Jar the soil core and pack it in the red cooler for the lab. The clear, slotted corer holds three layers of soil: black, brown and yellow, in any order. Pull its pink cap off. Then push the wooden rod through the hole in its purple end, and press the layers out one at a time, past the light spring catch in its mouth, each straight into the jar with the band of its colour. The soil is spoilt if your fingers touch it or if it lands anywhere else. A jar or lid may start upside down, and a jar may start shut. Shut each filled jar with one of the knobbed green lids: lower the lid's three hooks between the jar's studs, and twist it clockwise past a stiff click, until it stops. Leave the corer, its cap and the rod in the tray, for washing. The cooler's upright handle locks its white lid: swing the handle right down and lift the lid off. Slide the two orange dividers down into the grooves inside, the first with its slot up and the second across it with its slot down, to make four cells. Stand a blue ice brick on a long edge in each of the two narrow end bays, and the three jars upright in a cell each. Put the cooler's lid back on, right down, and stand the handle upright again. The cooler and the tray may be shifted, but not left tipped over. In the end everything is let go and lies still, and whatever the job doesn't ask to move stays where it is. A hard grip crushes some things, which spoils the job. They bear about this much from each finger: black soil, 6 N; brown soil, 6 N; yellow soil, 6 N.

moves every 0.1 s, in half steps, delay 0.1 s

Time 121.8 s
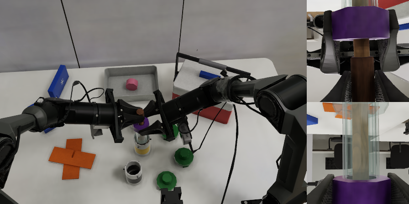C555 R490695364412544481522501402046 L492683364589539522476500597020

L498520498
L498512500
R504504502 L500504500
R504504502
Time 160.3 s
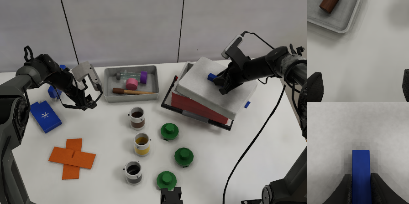C555 R551693404448575540562501579016 L447709399537590525551503414072

R543460450514546503490 L474510475482452496500
R547464452516546503490 L472510475482452496500
R552466459518546504490 L472510475482450496500
R556468463518548504490 L474510475480450496500
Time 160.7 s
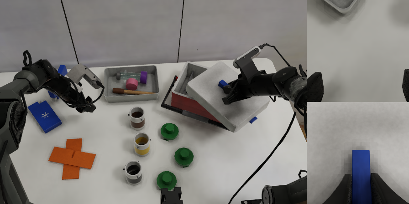C555 R559690392462573557581498558016 L444710394532592524573493433072

R559470469520548506490 L474510475480450496500
R563472472520548506490 L474510475482452496500
R567474472522546504490 L472510473482452496500
R569474474522546504490 L472510473482452496500
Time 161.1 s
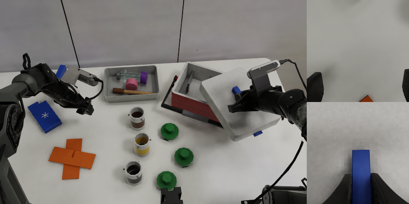C555 R566689386474569568592498538016 L441711390528593522587486453072

R571474475524546504490 L472508473482452496500
R571474475524548506490 L472510473482452496500
R573480477524548506490 L472510473482452496500
R574484479522548506490 L473510471480452496500
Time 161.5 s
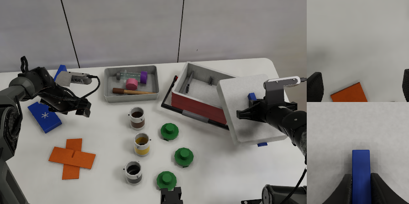C555 R575689379489562578599500513016 L438712385524595520596480479072

R578504487514548503490 L475510471480452496500
R579520493506550505490 L475510469480452496500
R558508501506536503490 L480508476486468497500
R547520516498530502490 L482508474484468497500
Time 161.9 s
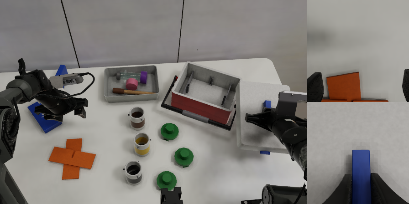C555 R586693375507559580599505488016 L435713382521596517597478506072

R542540526490528503490 L481508472484466497500
R532530525492520501490 L484508476486472499500
R525530534494518497490 L482508476486472499500
R522534546493518493490 L482508474484470498500
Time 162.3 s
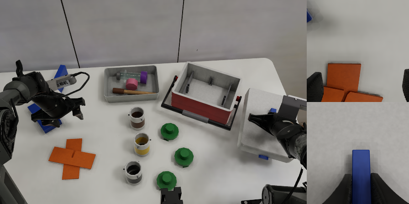C555 R591703375516568571596507472016 L433714379520597515594477524072

R524532548495518493490 L482508474484470497500
R524538546497518492490 L481508472484466497500
R522546546497518492490 L481510472484464497500
R516532542501512492490 L482508476486470497500
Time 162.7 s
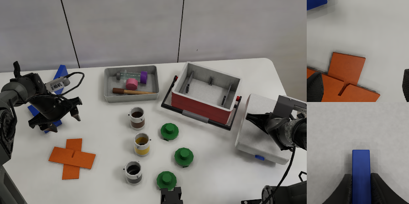C555 R594715379525575561591502460016 L430714376519598511587478544072

R511536537507504493490 L483508472484468497500
R507544533509500493490 L481508470482462496500
R503528530511498495490 L484508474484470498500
R500508522508496497490 L483508472484468498500
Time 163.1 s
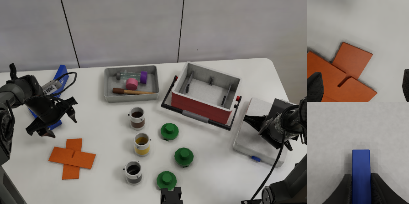C555 R596722383530573561590500456016 L428715373520598507577480561072

R495506510502494498490 L481508470482464496500
R495506506 L477510466480458496500
R496506504 L477510464478454496500
R496506504 L479510462478454496500
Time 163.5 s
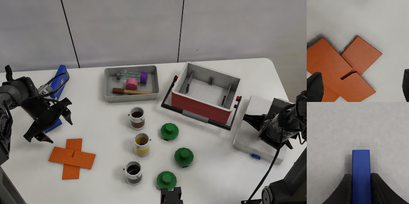C555 R596722384530572562590500457016 L426716370520598504564484575072

R496506504 L479510462478454496500
R496506502 L479510464478456496500
R496506504 L481508468480462496500
R496506502 L485508472484468497500
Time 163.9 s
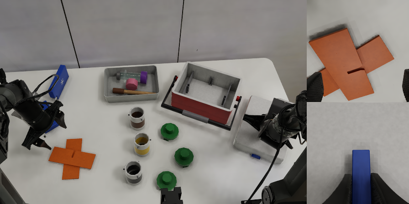C555 R596722384530572563590500457016 L423717365522598499541492591072

R496506502 L490508479488480497500
R496506502 L492508479488482497500
R496506502 L492506477488478497500
R496506502 L490508475486474497500
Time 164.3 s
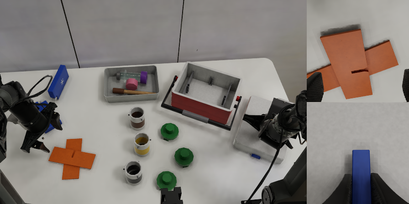C555 R596722384530572563590500457016 L421717363523597497530496595072

R496506502 L492508475486476495500
R496506502 L496506482490484495500
R496506502 L499504486492492497500
R496506502 L501504488494496497500
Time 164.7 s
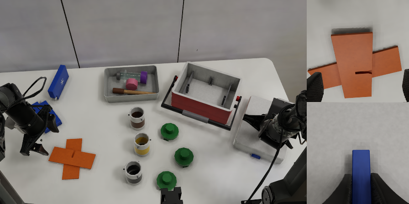C555 R596722384530572563590500457016 L420718361524597496521499598072

R496506502 L501504488494496497500
R496506502 L501504490494498497500
R496506502 L501504490
R496506502 L501504492
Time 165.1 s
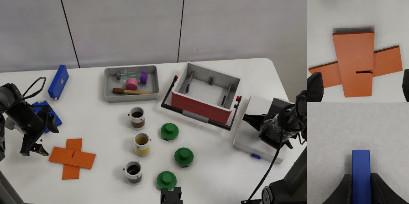C555 R596722384530572563590500457016 L420718361524597495520500598072

R496506502 L501504494
R496506502 L500504496
R496506502 L500504498
R496506502
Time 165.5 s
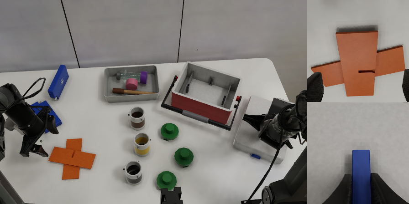C555 R596722384530572563590500457016 L420718360525597494520501598072

R496506502
R496506502
R496506502
R496506502 L504526496
R496506502 L509546495502498500500
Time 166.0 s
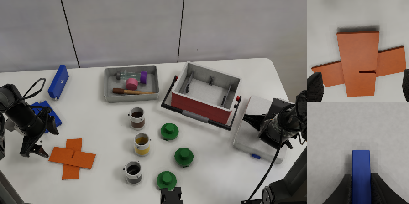C555 R596722384530572563590500457016 L420719359525596493519502598072

R496506502 L511556495
R496506502 L506544503
R496506502 L505536507
R496506502 L507530507
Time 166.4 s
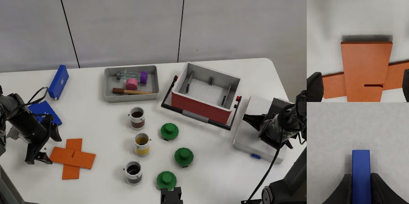C555 R596722384530572563590500457016 L421727358526596493516502599072

R496506502 L508528505
R496506502 L506524505
R496506502 L505520507
R496506502 L505518507
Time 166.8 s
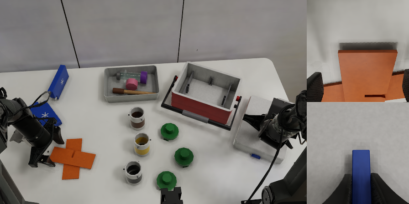C555 R596722384530572563590500457016 L422731357526596494516502599072

R496506502 L505518507
R496506502 L506520505
R496506502 L504514504
R496506502 L502508504
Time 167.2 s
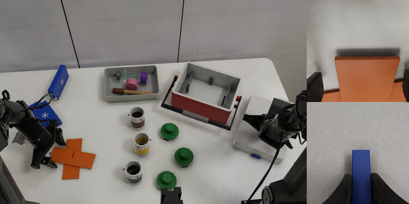C555 R596722384530572563590500457016 L423734357526596494516502599072

R496506502 L501504506
R496506502 L502502504
R496506502 L502502502
R496506502
